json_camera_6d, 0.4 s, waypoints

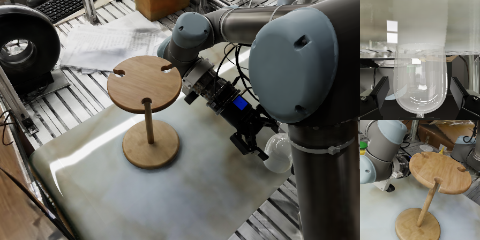R 247 70 788, 72 69 -8, 63 -61 48, 87. Camera 718, 2 -60 -80
{"arm": {"position": [0.247, 0.070, 0.788], "rotation": [-0.281, 0.396, 0.875, 0.632, -0.610, 0.479], "gripper": 0.087}}

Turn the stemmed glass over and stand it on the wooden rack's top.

{"arm": {"position": [0.264, 0.076, 0.774], "rotation": [-0.279, 0.395, 0.875, 0.633, -0.609, 0.477], "gripper": 0.047}}
